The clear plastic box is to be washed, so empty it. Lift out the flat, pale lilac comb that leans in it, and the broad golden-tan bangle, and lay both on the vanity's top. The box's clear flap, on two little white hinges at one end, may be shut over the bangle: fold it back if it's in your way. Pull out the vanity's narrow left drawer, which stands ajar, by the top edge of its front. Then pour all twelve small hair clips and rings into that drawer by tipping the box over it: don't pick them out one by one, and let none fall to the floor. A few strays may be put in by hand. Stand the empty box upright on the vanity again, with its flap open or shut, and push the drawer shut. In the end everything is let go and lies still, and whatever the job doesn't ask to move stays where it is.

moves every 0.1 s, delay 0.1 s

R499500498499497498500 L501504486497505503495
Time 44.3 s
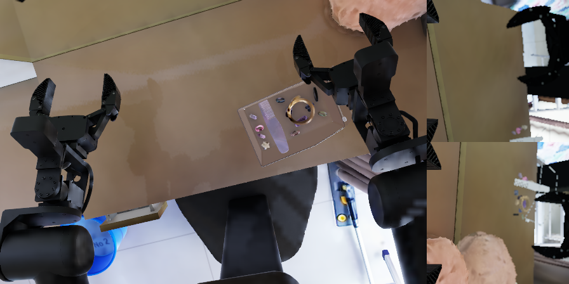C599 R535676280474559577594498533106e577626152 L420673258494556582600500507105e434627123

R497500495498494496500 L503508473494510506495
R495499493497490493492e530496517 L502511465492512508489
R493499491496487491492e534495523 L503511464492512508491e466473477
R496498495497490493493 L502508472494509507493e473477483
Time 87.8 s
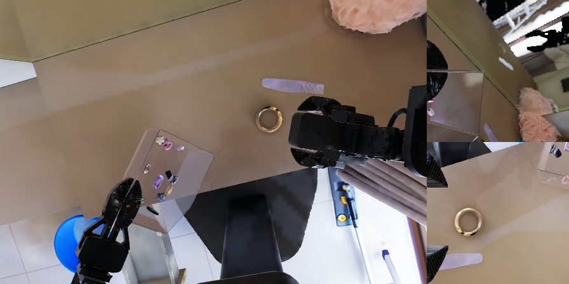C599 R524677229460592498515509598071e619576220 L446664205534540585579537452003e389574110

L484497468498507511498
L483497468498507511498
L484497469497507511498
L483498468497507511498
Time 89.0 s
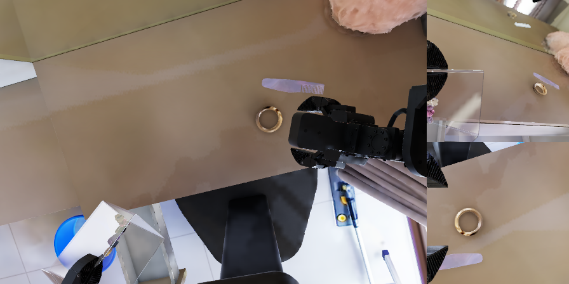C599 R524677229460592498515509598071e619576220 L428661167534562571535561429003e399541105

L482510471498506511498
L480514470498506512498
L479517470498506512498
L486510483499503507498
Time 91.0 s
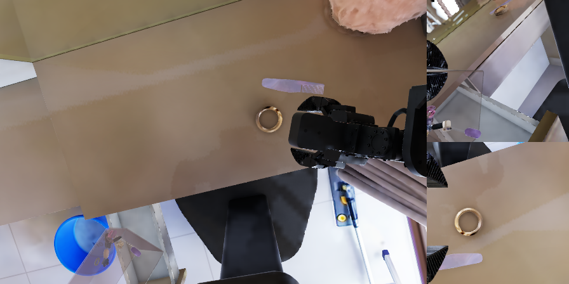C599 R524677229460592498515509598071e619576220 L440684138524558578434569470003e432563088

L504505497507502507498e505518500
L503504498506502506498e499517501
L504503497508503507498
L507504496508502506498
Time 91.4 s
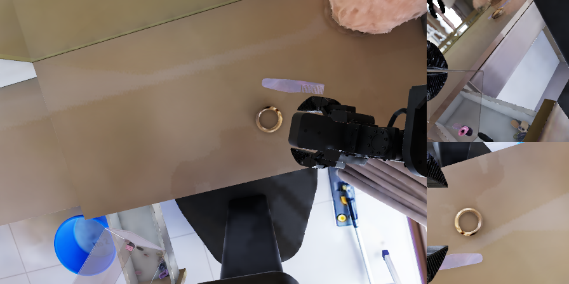C599 R524677229460592498515509598071e619576220 L443686136522551583426565480003e437572088

L502502499504501504498e498514502
L501502499504501504498e493512502
L504501498506502505498
L506503498506502505498
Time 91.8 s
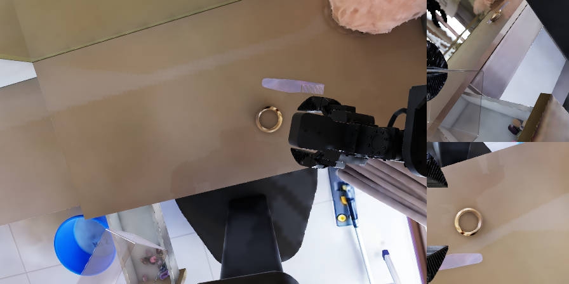C599 R524677229460592498515509598071e619576220 L444687135521548585423562484003e438577089

L504503498506502506498
L502502499504502505498e497516504
L499500500502501503498e491508502
hold
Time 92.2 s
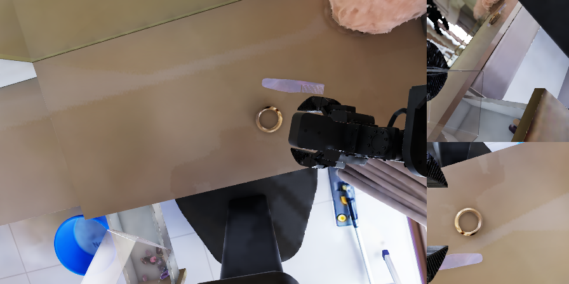C599 R524677229460592498515509598071e619576220 L445689134520544588420558489003e441584090

L500498501
L499498501
L498498501
L499498501
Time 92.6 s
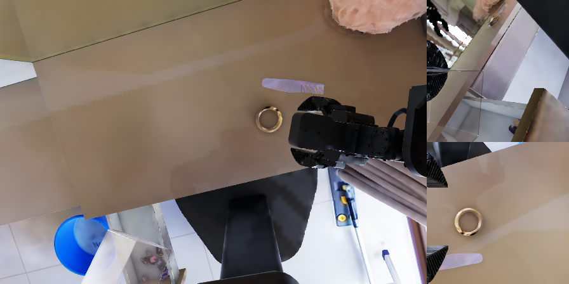C599 R524677229460592498515509598071e619576220 L446688134520544588419558490003e440584090

hold
hold
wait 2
L498490504498497495498
L496480509496494490498
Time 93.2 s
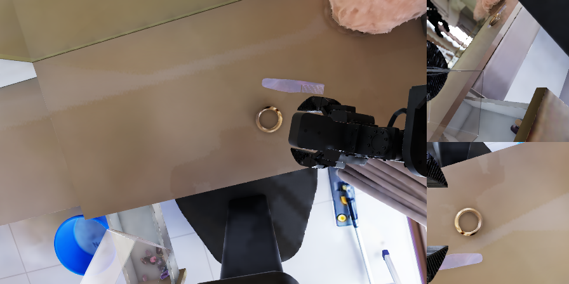C599 R524677229460592498515509598071e619576220 L445688135520543588420559489003e439582090

L496472511494492486498
L497468513493491484498
L497467513493491483498e460455504
L497468514494492482498e459459509
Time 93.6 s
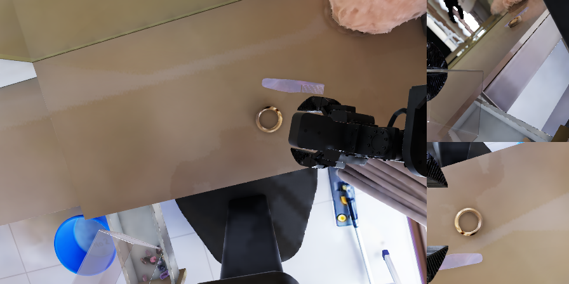C599 R524677229460592498515509598071e619576220 L441675141516548586437572472003e426565090

L499472514494492482498
L498475515495492483498
L497480515496492482498
L498483516497492482498
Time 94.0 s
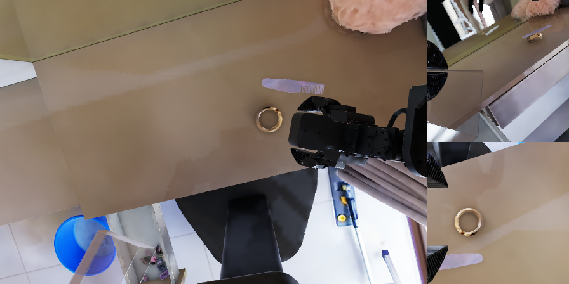C599 R524677229460592498515509598071e619576220 L439666146518550585458582461003e414554094

L498488517498493482498
L499491518499493482498
L498495518500493482498
L499497518501493481498
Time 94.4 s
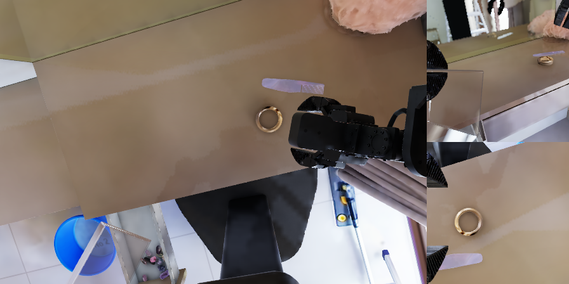C599 R524677229460592498515509598071e619576220 L438662153520548586485588455003e404550099

L499500519501493481498
L498500520501492482498
L498500521501492482498
L498500520502493482498
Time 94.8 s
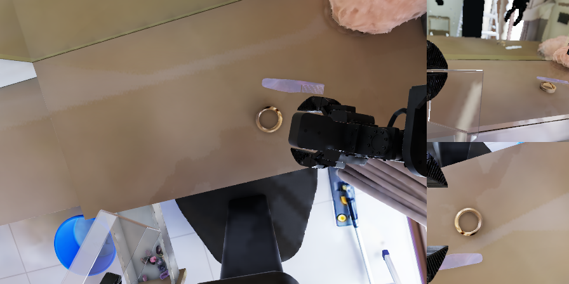C599 R524677229460592498515509598071e619576220 L436662161520542588517587454003e396555104

L498500521502493482498
L497502519501493482498
L497502520502493481498
L497503519502492481498
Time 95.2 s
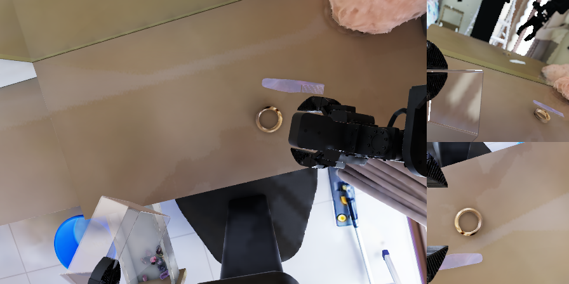C599 R524677229460592498515509598071e619576220 L435663168520536591541581458003e391560107

L498503519501492482498
L498503519501492482498
L498505520501492482498
L497506520502492481498
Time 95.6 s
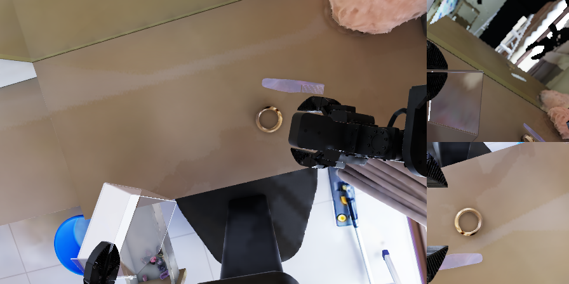C599 R524677229460592498515509598071e619576220 L433666176517531594568565467003e389570110

L497507520502493481498
L497509520501493482498
L497510520501492482498
L497511520502491482498
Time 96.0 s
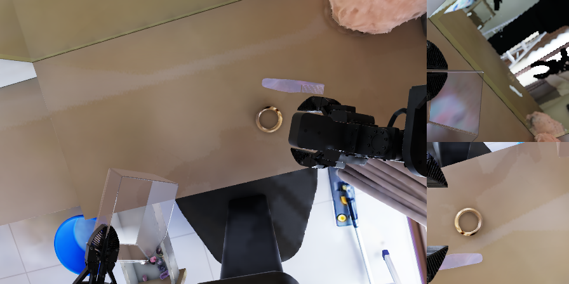C599 R524677229460592498515509598071e619576220 L431669182514527595584548474003e390579111

L497512520502492482498
L497513520502492481498
L496514520502492481498
L496515520502492482498
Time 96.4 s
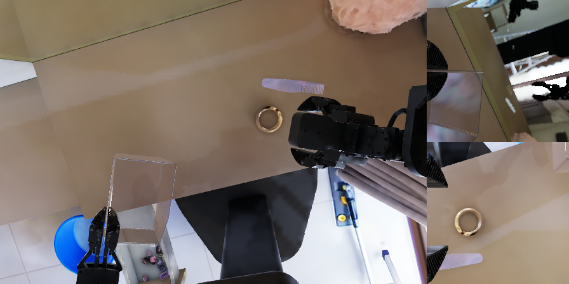C599 R524677229460592498515509598071e619576220 L430676190508523597597520487003e396592111

L497514521502491482498
L498514521502491482498
L499511527502494485498
L498509533502496490498
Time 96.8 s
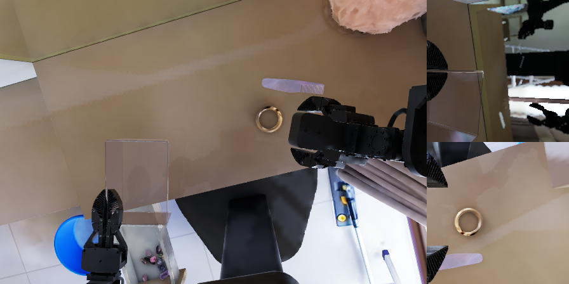C599 R524677229460592498515509598071e619576220 L428684199502523597600497499003e400603114

L499504537503498495498
L500504537
L500503531
L499503532
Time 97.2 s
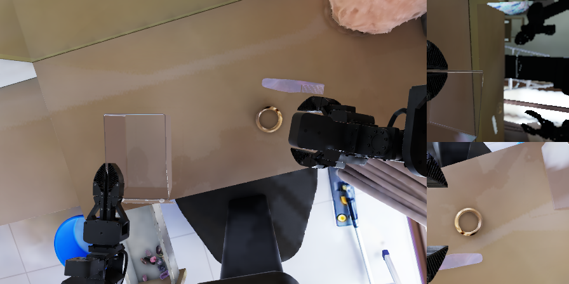C599 R524677229460592498515509598071e619576220 L428686212501520598600493500003e401609119

L500504534
L498505531
L498504516500499500524
L498503505499499500524
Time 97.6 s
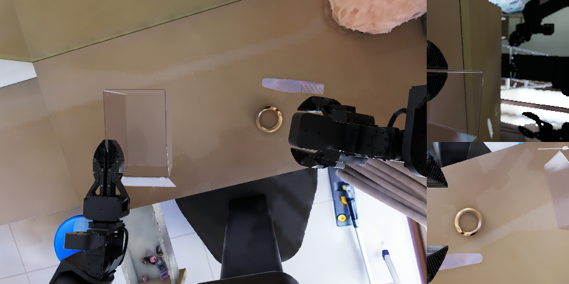C599 R524677229460592498515509598071e619576220 L428687223501520598600492500006e401612123

L499501501500499500519
L499499501500500500507
hold
hold
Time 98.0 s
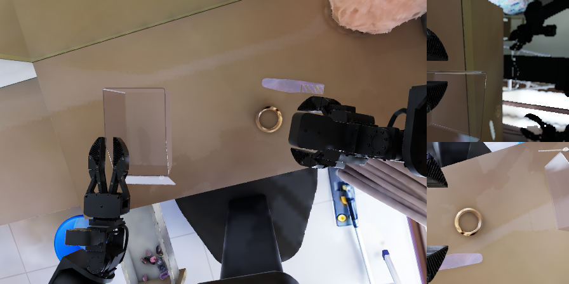C599 R525677229460592498515509598071e619576220 L428688223501520598600492501025e401612123

hold
hold
L500478490
L500457480
L502470484
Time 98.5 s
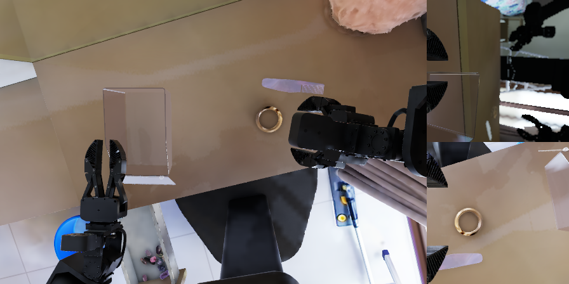C599 R525677229460592498515509598071e619576220 L427681221500520598600492501025e398609122

L503492494
hold
hold
hold
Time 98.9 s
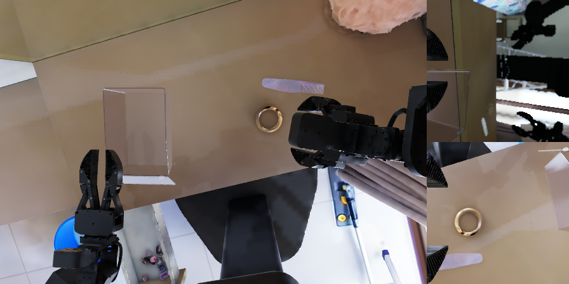C599 R525677229460592498515509598071e619576220 L428677218501520598600492501025e394603120

L502504485496500501500
L504507470492501501500
L505507471492501500500
L505506472493501501495
L506507468492501501495
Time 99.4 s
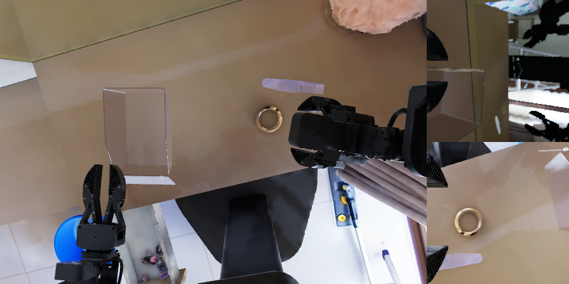C599 R525677229460592498515509598071e619576220 L429679209501529596600493501025e392598118

L506509463490501501500
L504506475493501500500
L505505475493501500500
L505507469491501501500
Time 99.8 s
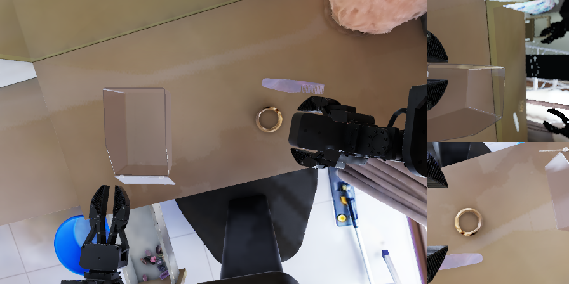C599 R525677229460592498515509598071e619576220 L431681197502539592600495500021e390592116

L507508463490501501500
L505505474493501500500
L505506474493501500494
L505507468491501501494
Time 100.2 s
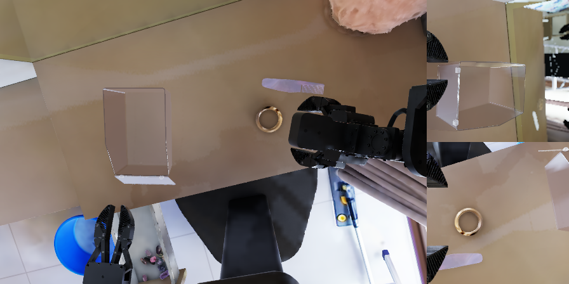C599 R525677229460592498515509598071e619576220 L432684185502549587600496500020e389588115

L507508462490501500495
L505505474493501500500
L504506474493501501500
L505507469491501501500
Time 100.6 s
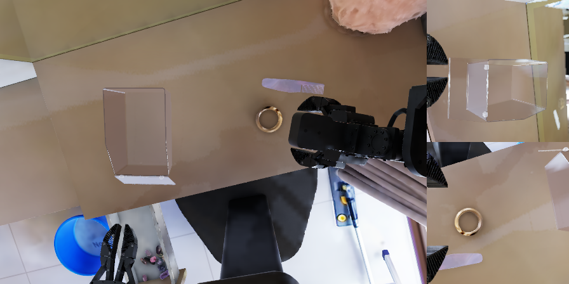C599 R525677229460592498515509598071e619576220 L434687173502559581600497499015e388584114

L507508462490501500500
L504505474493501500500
L503506473493501501495
L504507468491501501495
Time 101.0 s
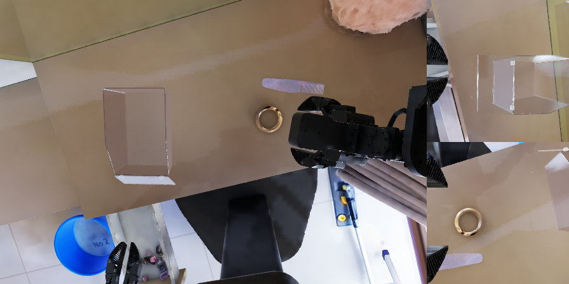C599 R525677229460592498515509598071e619576220 L436689162503567574600498498014e388581114

L506509462489501500500
L504506474493500500500
L504505474493501501500
L504507467491501501500
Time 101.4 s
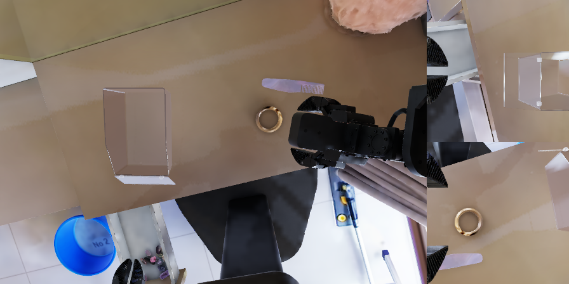C599 R525677229460592498515509598071e619576220 L437692150503575566600498497010e388579113

L506508462490501500500
L504506474493500500500
L504505473493500501500
L505507467491501501500
